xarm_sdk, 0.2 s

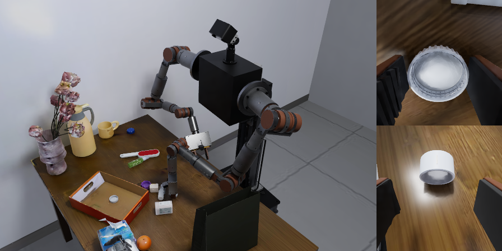R 223 -1 73, 14 69 -71, 98 -20 0, 56. L 475 98 21, 0 0 -100, -48 -88 0, 43. Base. Head 0 50. Camera 1069 1199 1307, -44 -70 -56, -85 53 0
right.set_servo_cartesian([222.7, -0.5, 73.5, -179.6, -44.7, 78.2])
right.set_gripper_position(661)
left.set_servo_cartesian([474.8, 98.4, 21.0, -179.9, -0.2, -28.4])
left.set_gripper_position(507)
base.move(0.0, 0.0, 0.0)
head.move(0.0, 49.9)

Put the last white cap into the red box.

right.set_servo_cartesian([222.6, -0.6, 73.5, -179.7, -44.7, 78.3])
right.set_gripper_position(656)
left.set_servo_cartesian([475.1, 97.6, 22.4, -180.0, -0.2, -28.4])
left.set_gripper_position(434)
